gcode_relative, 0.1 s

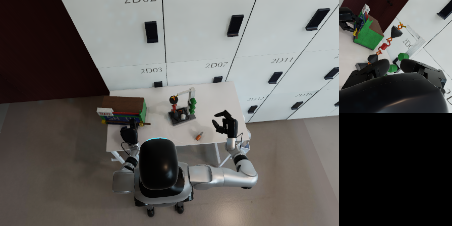R 281 -259 207, 57 82 -9, 66 -39 64, 17, tips -14 73 125, -14 98 123, -50 44 58. L 355 151 52, 87 -10 -49, 50 5 87, 8, tips 6 76 120, 8 90 126, 46 41 54. Camera -126 -34 1085, 46 -1 -89, -7 -100 -2

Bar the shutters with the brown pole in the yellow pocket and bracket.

T1 G91 G1 X0.0 Y0.0 Z0.0 A0.0 B0.0 C0.0 S23.0
T2 G91 G1 X0.0 Y0.0 Z0.0 A-0.1 B0.0 C0.2 S0.0
